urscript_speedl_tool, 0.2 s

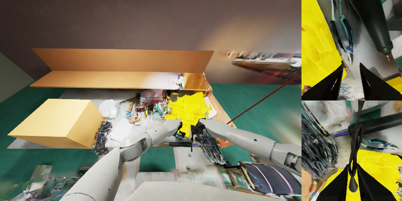R 413 827 305, 0 100 0, -97 0 26, 23. L 232 880 329, 1 100 0, -60 1 -80, 43. Base. Camera 943, 0 75 66, 100 0 0

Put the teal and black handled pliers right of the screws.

speedl(in_tool([0.000, 0.000, 0.000, 0.00, 0.00, 0.00]), a=5) # right
rq_move(230) # right
speedl(in_tool([-0.074, -0.001, 0.132, -0.04, -0.07, -0.02]), a=5) # left
rq_move(131) # left
set_base([0.000, 0.000, 0.00])
